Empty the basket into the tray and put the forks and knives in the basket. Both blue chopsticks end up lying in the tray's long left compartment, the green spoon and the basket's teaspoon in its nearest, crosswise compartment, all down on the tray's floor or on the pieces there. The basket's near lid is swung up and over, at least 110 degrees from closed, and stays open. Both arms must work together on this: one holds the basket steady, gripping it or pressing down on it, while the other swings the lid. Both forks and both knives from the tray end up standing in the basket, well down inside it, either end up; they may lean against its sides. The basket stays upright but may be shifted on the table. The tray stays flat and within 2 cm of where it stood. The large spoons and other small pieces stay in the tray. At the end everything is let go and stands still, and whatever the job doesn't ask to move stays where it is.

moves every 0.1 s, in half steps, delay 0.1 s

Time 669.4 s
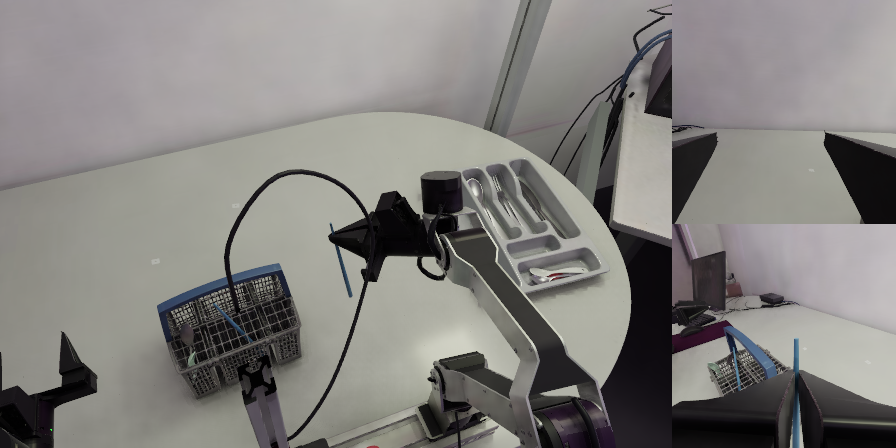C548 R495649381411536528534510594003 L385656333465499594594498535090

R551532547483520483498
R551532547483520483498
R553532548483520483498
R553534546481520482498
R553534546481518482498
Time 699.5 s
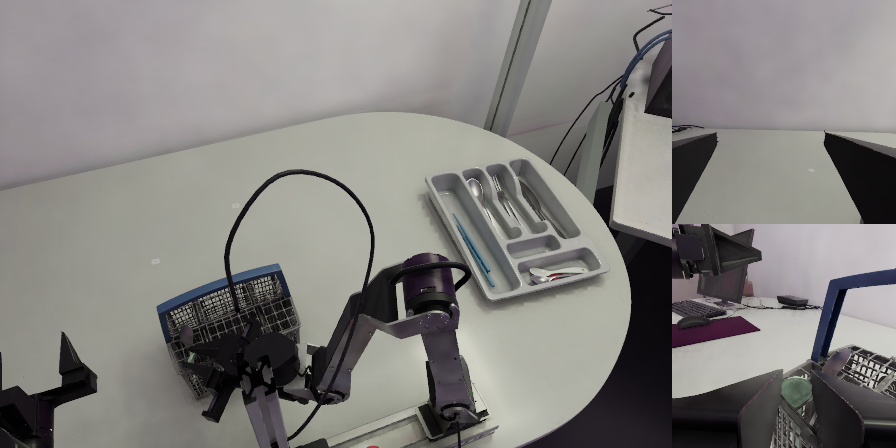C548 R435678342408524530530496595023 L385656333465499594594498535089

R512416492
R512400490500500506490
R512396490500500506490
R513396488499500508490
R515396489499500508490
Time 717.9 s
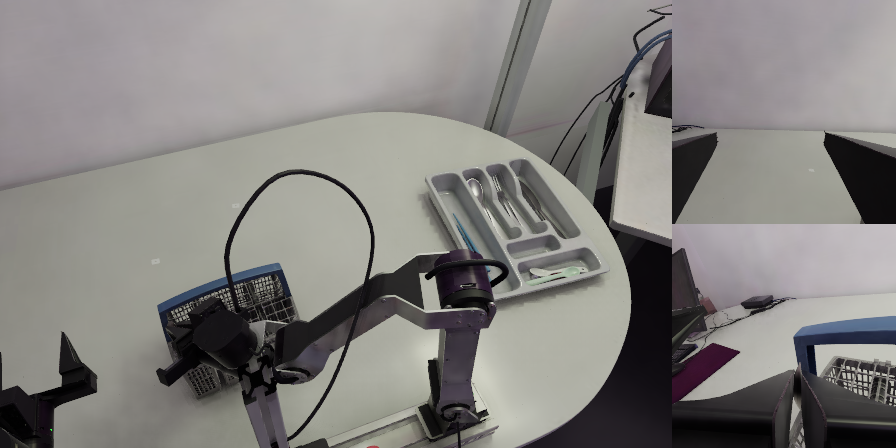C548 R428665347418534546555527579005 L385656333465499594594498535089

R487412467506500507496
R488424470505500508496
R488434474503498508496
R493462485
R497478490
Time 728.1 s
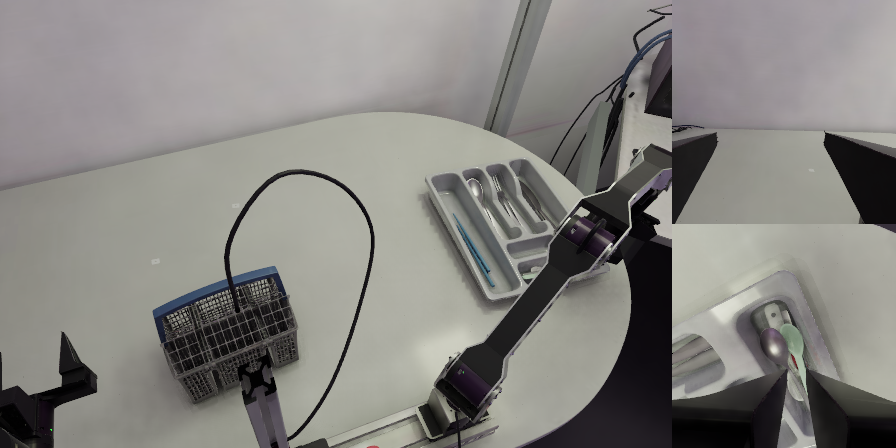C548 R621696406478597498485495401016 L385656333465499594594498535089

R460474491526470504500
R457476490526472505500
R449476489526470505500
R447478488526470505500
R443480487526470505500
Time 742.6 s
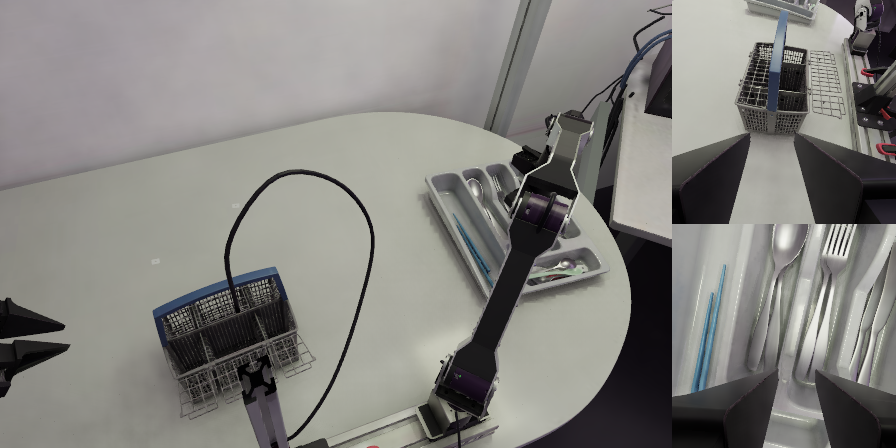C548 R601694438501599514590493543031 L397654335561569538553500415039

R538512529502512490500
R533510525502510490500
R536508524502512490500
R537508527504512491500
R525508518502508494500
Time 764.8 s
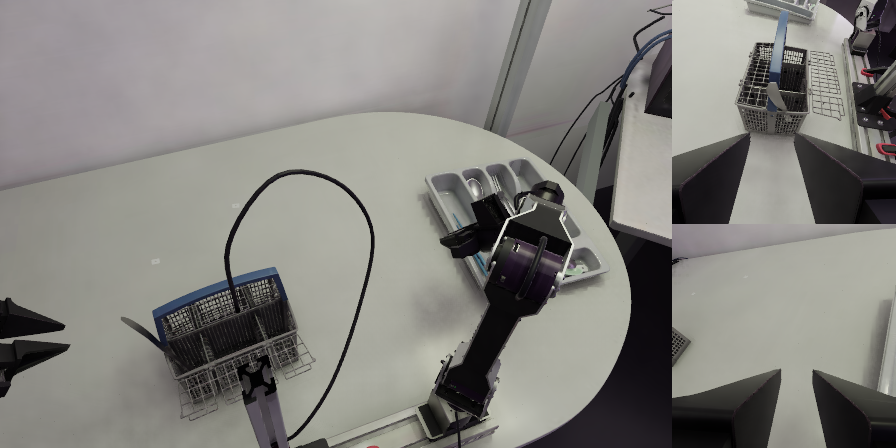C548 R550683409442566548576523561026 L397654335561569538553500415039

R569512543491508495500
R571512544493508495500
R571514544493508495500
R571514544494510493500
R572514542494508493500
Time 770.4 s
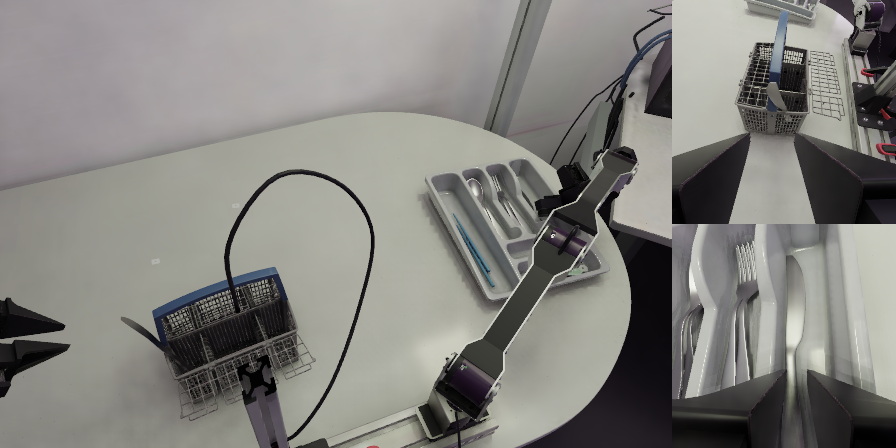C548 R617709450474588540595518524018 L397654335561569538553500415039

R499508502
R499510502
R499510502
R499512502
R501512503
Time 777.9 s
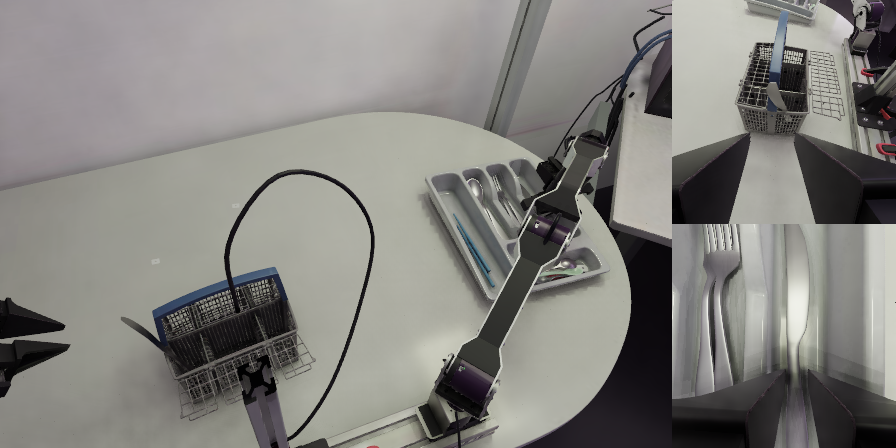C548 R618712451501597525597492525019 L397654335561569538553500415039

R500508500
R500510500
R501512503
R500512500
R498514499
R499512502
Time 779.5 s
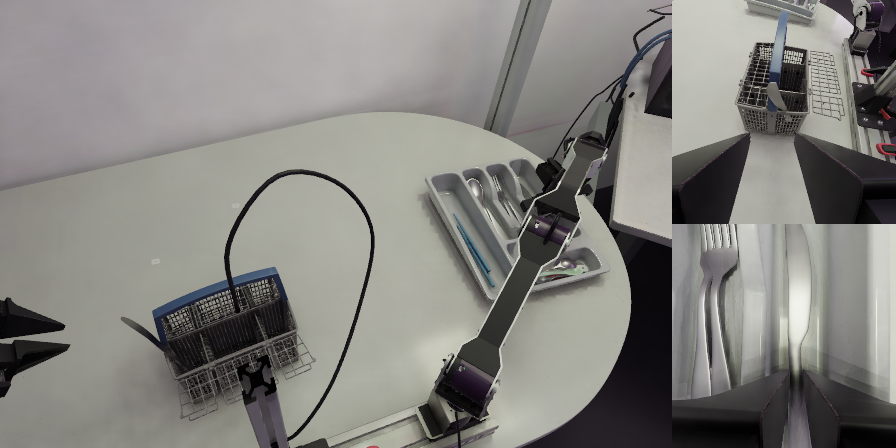C548 R618713451501597525597492525011 L397654335561569538553500415039

R500502500500500500490
hold
R500474500503500499490
R499446502504500500490
R485420494507492503490
R478400492513486505490
R460412481512486507490
R445438471507486509490
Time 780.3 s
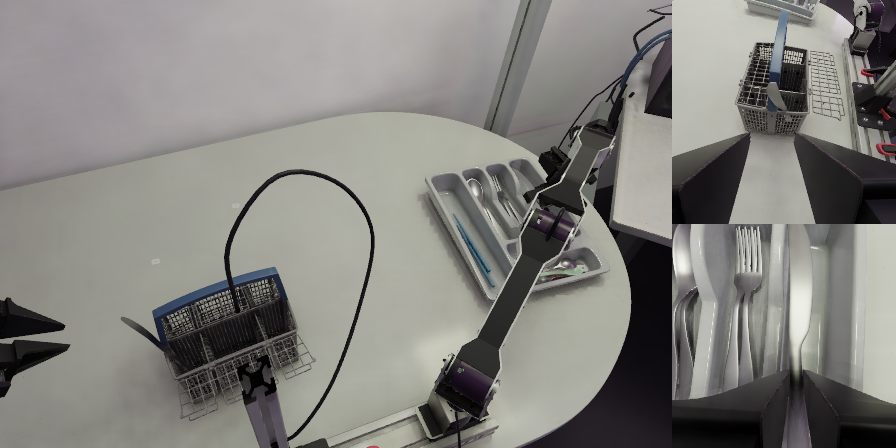C548 R615699449497595530595493531011 L397654335561569538553500415039

R434460464503488510490
R432464466503488508490
R432464466503488508490
R432464464503488508490
R432466464504488506490
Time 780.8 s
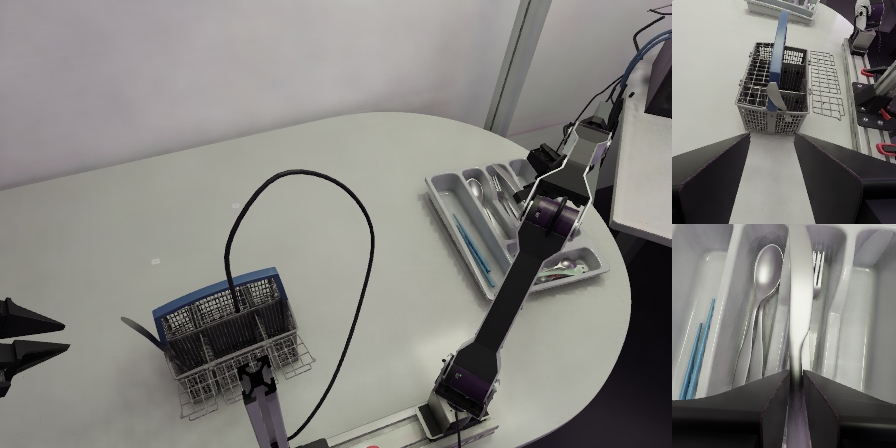C548 R600693441487594531592499540011 L397654335561569538553500415039

R432468464504490506490
R431468463503490508490
R432468464503488508490
R433470462506488507490
R434470464506490507490
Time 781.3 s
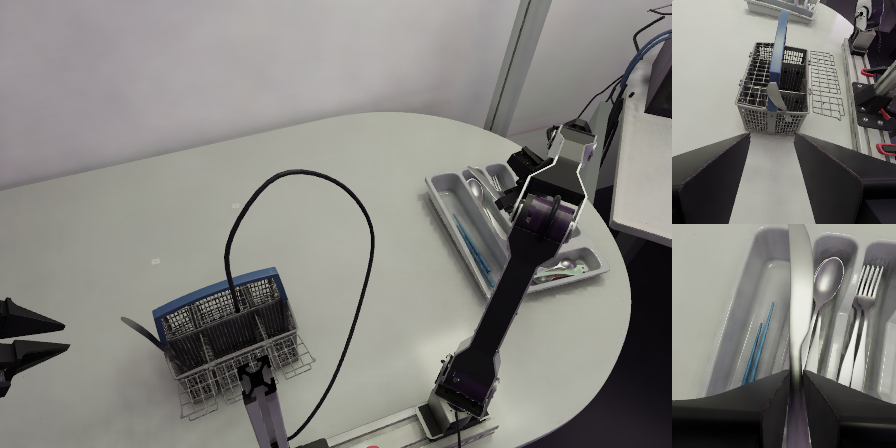C548 R584687432479593532587503548011 L397654335561569538553500415039

R433470462504490506490
R433470462506490507490
R433470462506488507490
R433472462506488507490
R433472462505488508490
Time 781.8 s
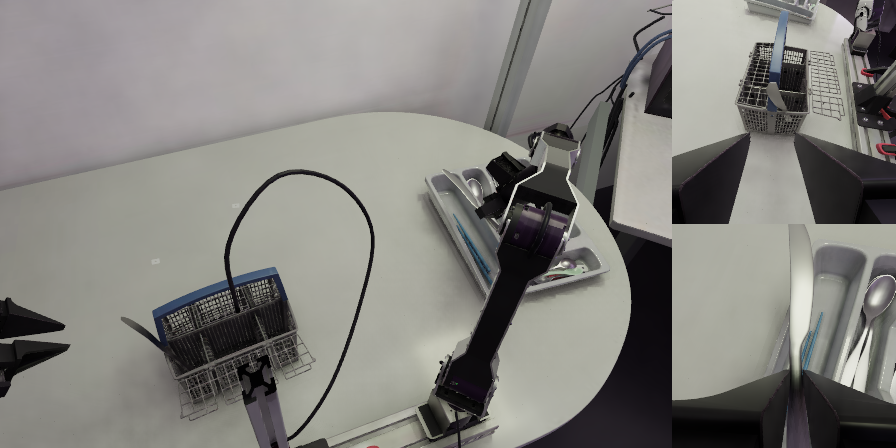C548 R569682424472590532583506556011 L397654335561569538553500415039

R434472460505490508490
R436472461506490507490
R434474460508490507490
R434472460507490509490
R435474458507490509490
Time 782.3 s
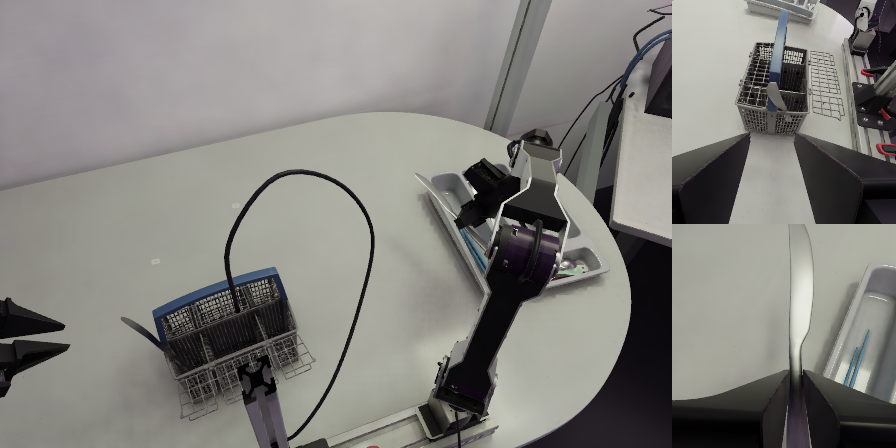C548 R555678416464587533577508563011 L397654335561569538553500415039

R435474458507488509490
R435474458507488509490
R436472459507490509490
R437474457507490509490
R435474456507490509490
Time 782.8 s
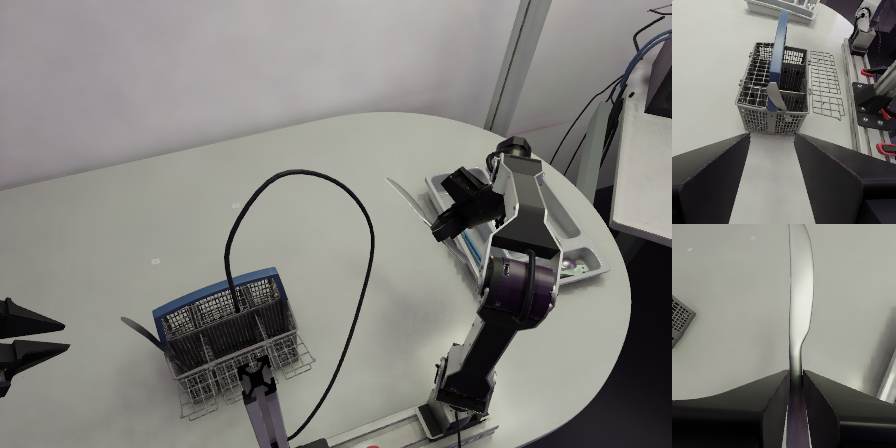C548 R539673405454582534570510571011 L397654335561569538553500415039

R435474456507490509490
R435474458510488508490
R436474459512488509490
R437474457511488511490
R437476457509488510490
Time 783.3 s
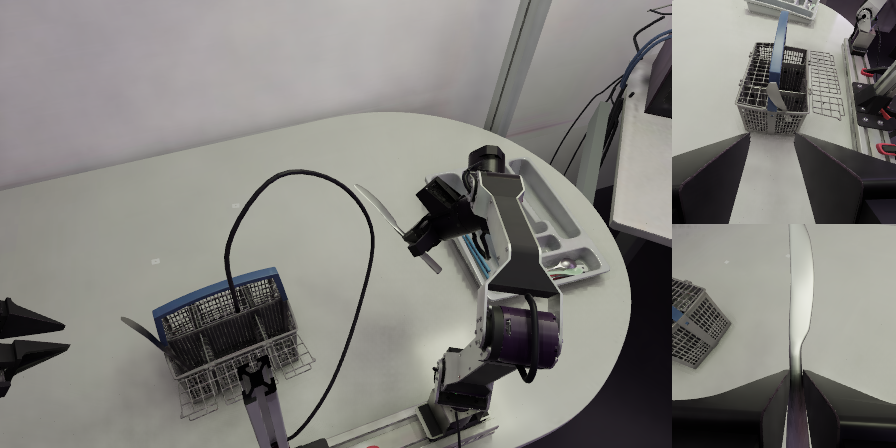C548 R524668395445576534562511577011 L397654335561569538553500415039

R437476457509488510490
R435476456511488511490
R436476454511488511490
R436476454513486511490
R435478456512486513490
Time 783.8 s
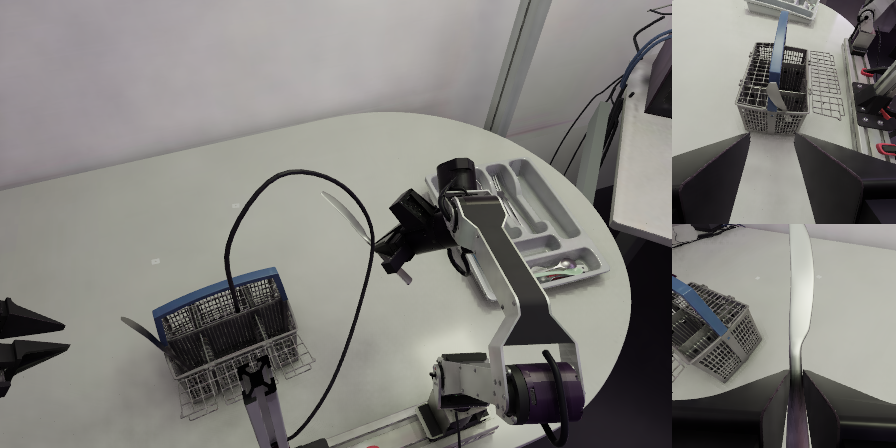C548 R509664386436569534554510583011 L397654335561569538553500415039

R437480457510488512490
R438482455511488511490
R438480455511488511490
R436482454511486511490
R435482456511486511490
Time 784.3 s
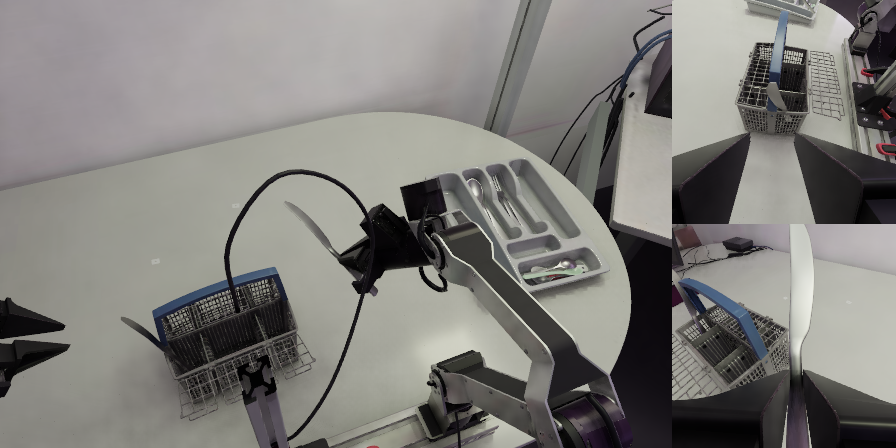C548 R493660376427560532546508589011 L397654335561569538553500415039

R435484456510488512490
R435484456510488512490
R435486456510488512490
R433488456508488512490
R433490456508488512490
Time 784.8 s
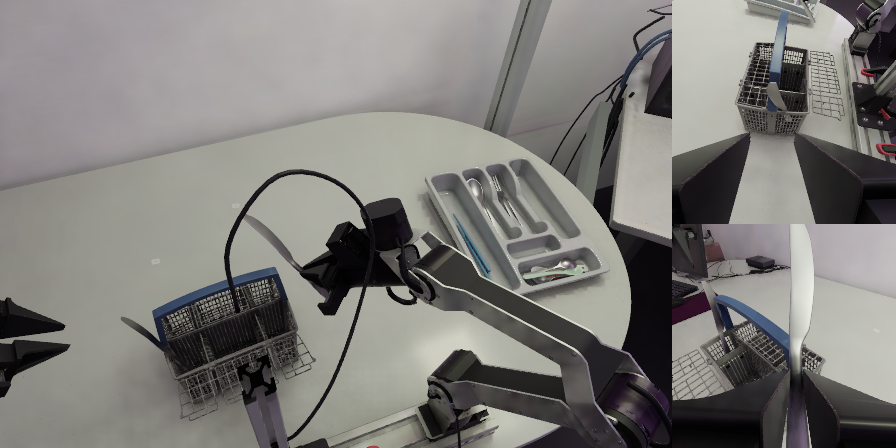C548 R478657367419550531538504592011 L397654335561569538553500415039

R433492457508488512490
R432496459507490511490
R431498461507490511490
R431500461507490509490
R432502464505490508490
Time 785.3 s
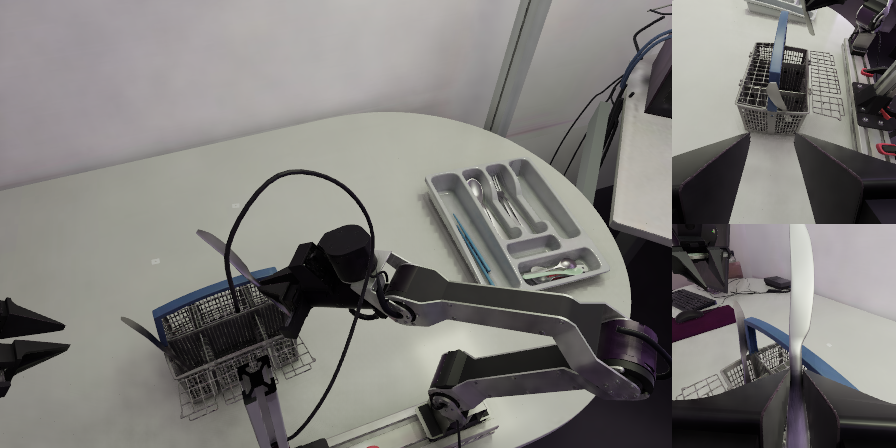C548 R462655358413540528531500595011 L397654335561569538553500415039

R431502463505492510490
R431502468505492510490
R429504467507492511490
R428502471507494511490
R426502470507494511490
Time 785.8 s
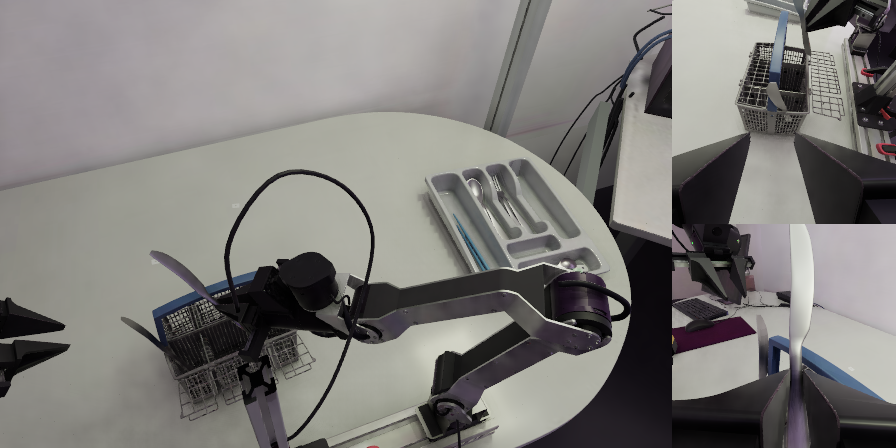C548 R446656351408530525525497597011 L397654335561569538553500415039

R427504472507494509490
R451502482504496506490
R458502486504496506490
R457496488505498508490
R454498487503498508490
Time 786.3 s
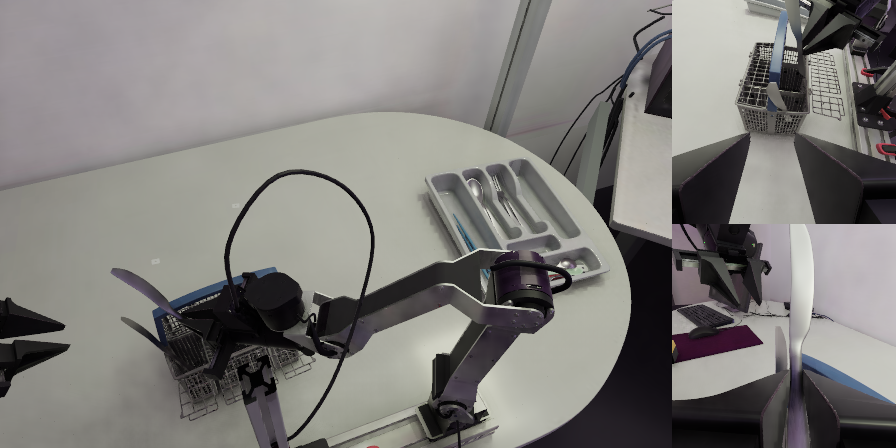C548 R434658347406524523523494597011 L397654335561569538553500415039

R467500490502498505490
R473496492502498505490
R475494493502500505490
R475492493502500507490
R479494494502498505490
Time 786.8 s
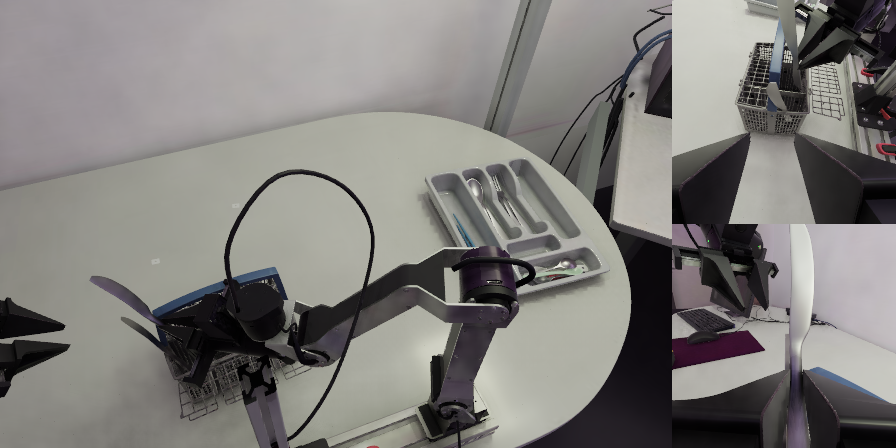C548 R428659345405521523522493597011 L397654335561569538553500415039

R481494495
R481492495502498505490
R481490493502498505490
R484492496
R491490496
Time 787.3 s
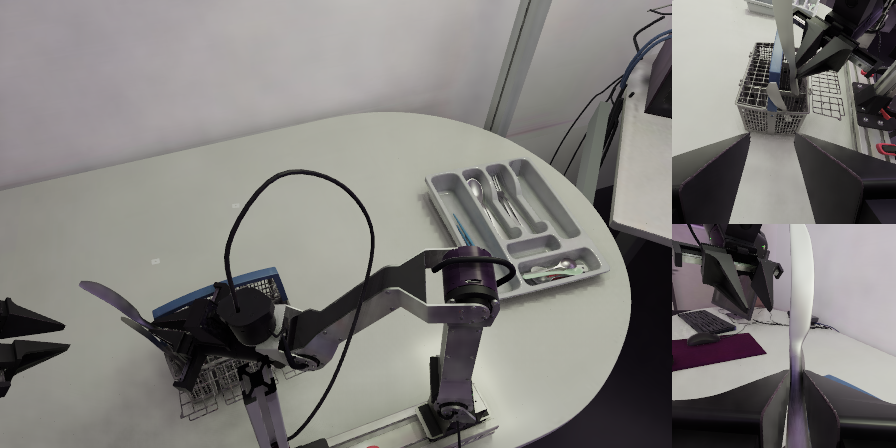C548 R425660344404519522521492597011 L397654335561569538553500415039

R494490498
R496488499
R496488499
R498490499
R498490499
R498492499
R498494499
R498496499
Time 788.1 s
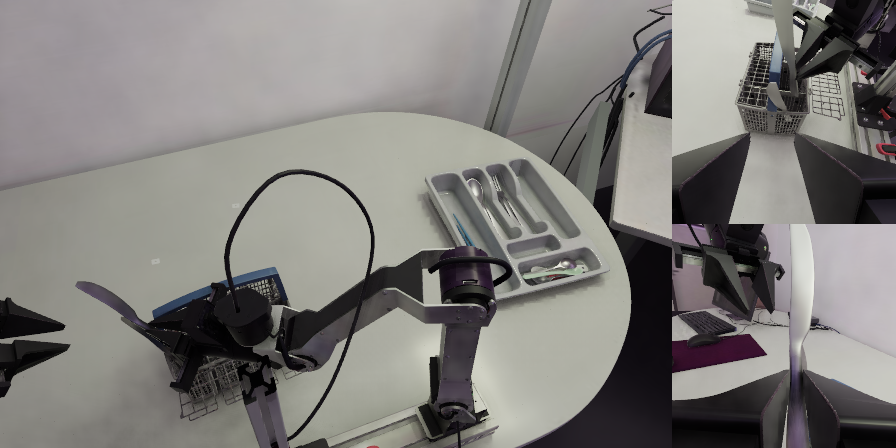C548 R424659343404518522521492597011 L397654335561569538553500415039

hold
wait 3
R502516501
R506534500
R511558500500500500490
R513574500
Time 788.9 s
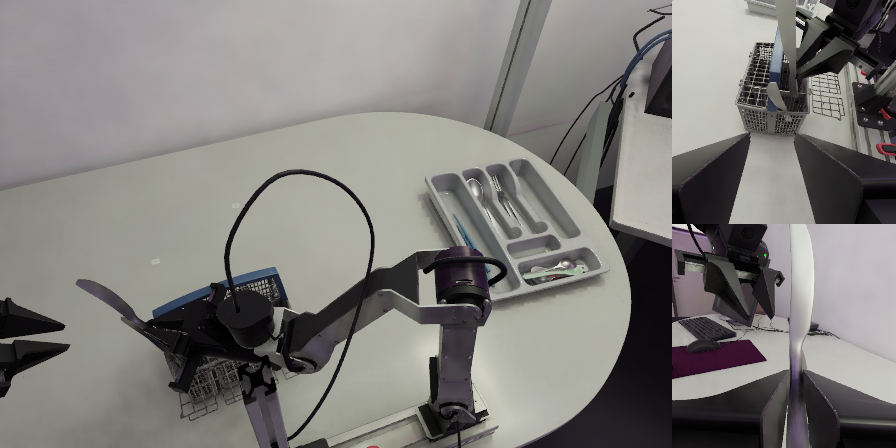C548 R424660343404514522521493597011 L397654335561569538553500415039

R510558502
R508548501
R509540499
R508540501
R508542501
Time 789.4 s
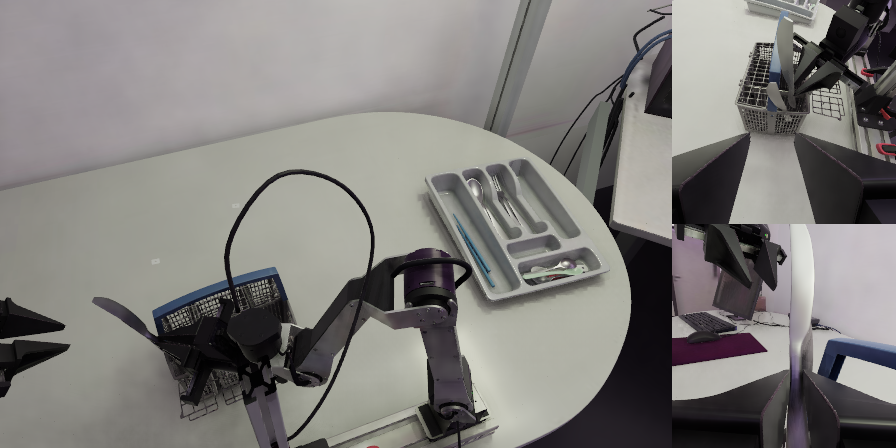C548 R425671343404515522521492597011 L397654335561569538553500415039

R506532500
R506528500
R506526500
R506526500
R506524500
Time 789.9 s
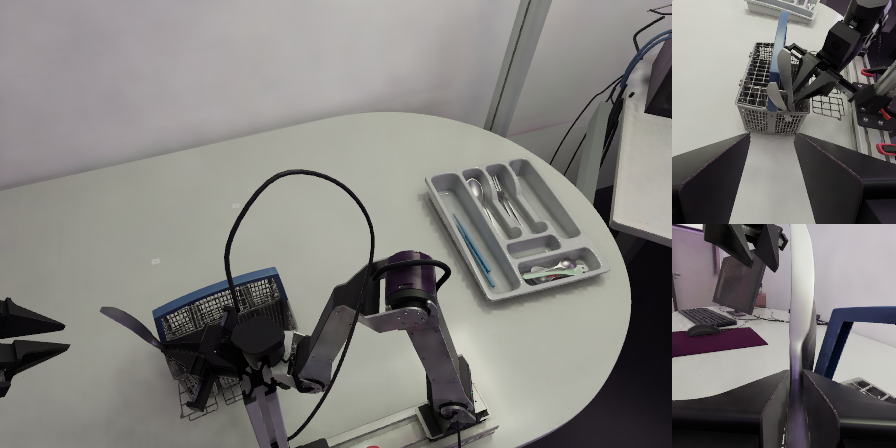C548 R426675343404515522521492597011 L397654335561569538553500415039

R506522502
R506516502501502498514
R506512502501502498512
R504508501501500498510
R504512500
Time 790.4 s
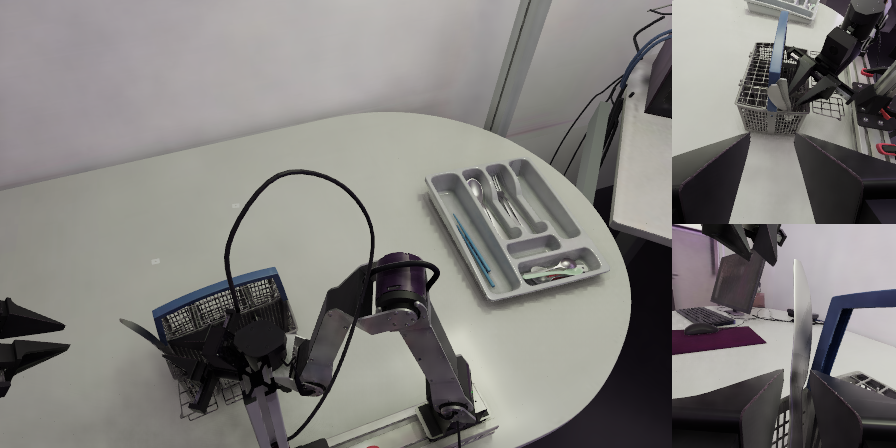C548 R426677343404514523522492597022 L397654335561569538553500415039

R504512500
R504512500
R504508501
R502506501
hold
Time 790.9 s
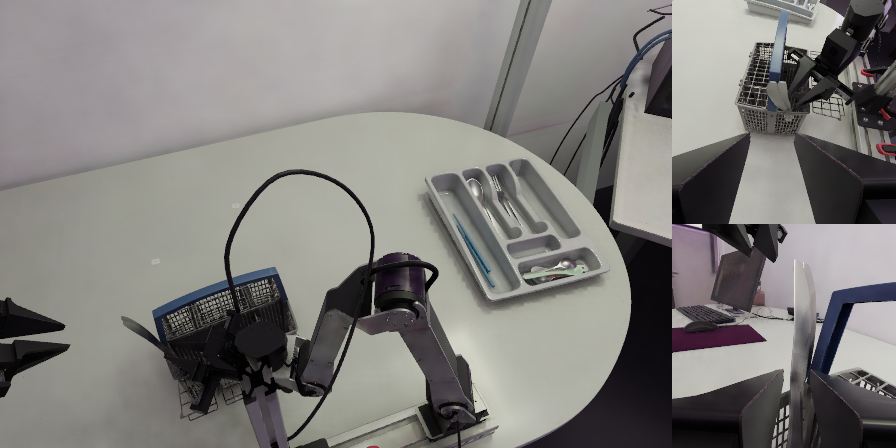C548 R427678343404515523522492597022 L397654335561569538553500415039

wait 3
R523492496
R546484492498502499500
R565476492493504495500
R572474495490508492500
R574476509488512491500
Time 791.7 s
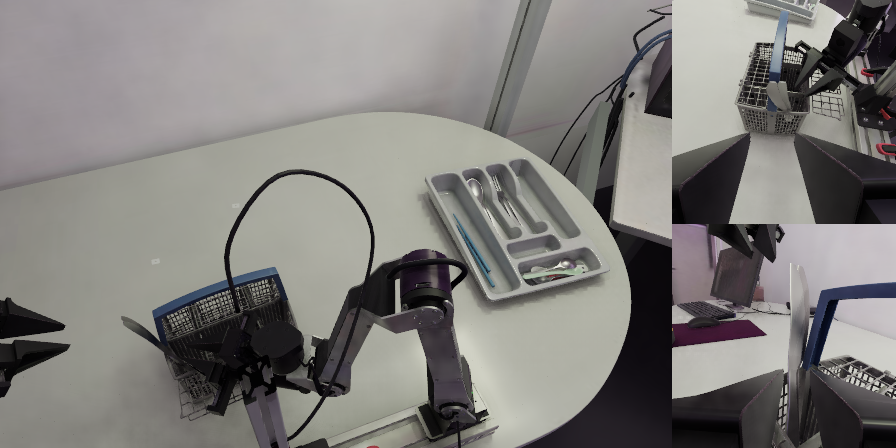C548 R435677343405520524524493597022 L397654335561569538553500415039

R573478515488512491500
R574482526488512491500
R571484533489512494500
R569486537489512494500
R568490536489512494500
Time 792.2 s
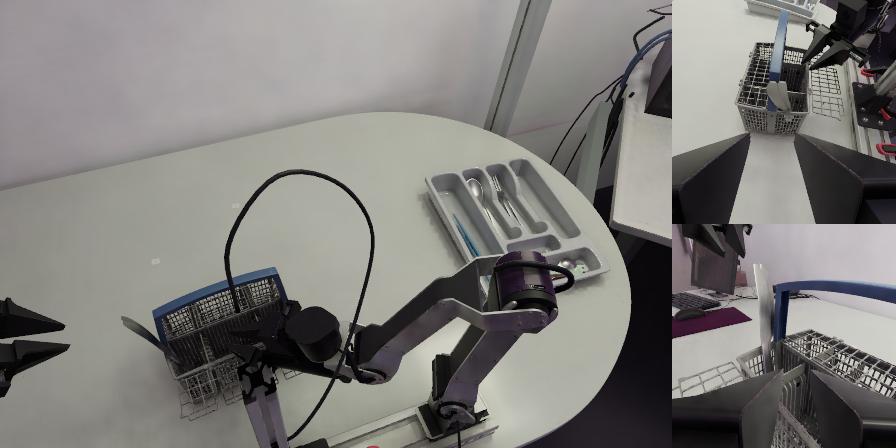C548 R454675349411533532534500594022 L397654335561569538553500415039

R566488540489514494500
R565490542489512494500
R563488543489512494500
R561490547491514495500
R561490547491514495500
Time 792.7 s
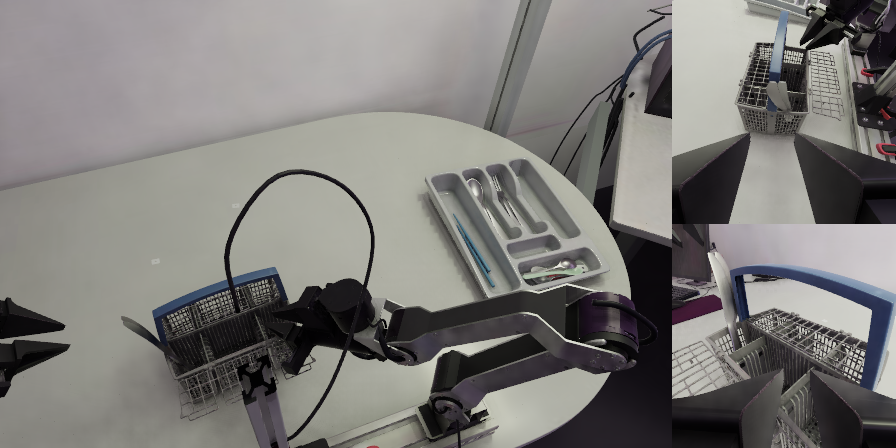C548 R468675358417543537542504590022 L397654335561569538553500415039

R561492549492512493500
R560492550492514493505
R557488554491514495505
R557490554491514495500
R559492554492514493500
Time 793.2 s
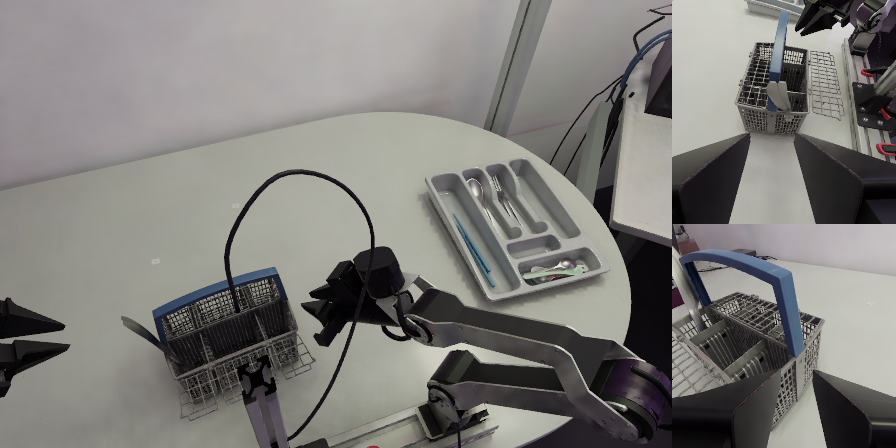C548 R483677369425554539551508586026 L397654335561569538553500415039

R559494554492514493500
R558494556490514492500
R558498556489514489500
R556500555489514489500
R556500555488514491500
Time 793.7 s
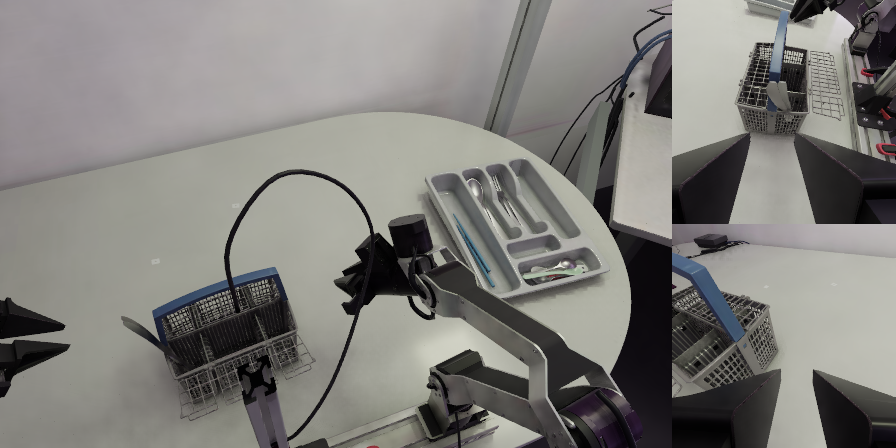C548 R499677382435564542561510579027 L397654335561569538553500415039

R556502555488514491500
R556502555488514491500
R557502554488512491500
R557504554488512491500
R556504555486514491500
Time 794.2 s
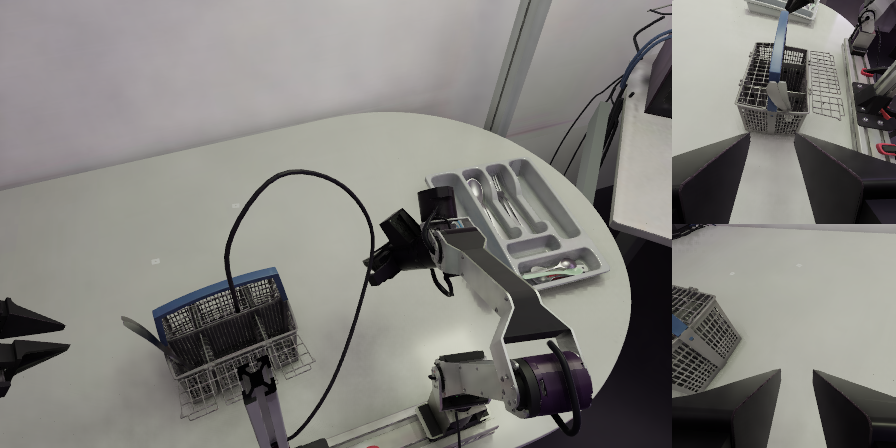C548 R513679394445573542569511571027 L397654335561569538553500415039

R556504555486512491505
R556504555489512489505
R556504555489512489500
R558506556489512489500
R558506556489512489500
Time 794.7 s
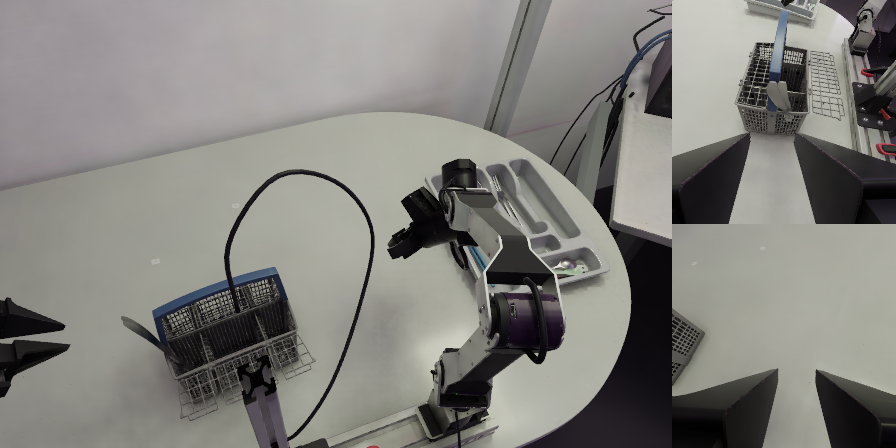C548 R525681405454580538575512564031 L397654335561569538553500415039

R559508554489510489500
R559508554488510491500
R560508555488512491500
R561508553489512489500
R561510553491510490500
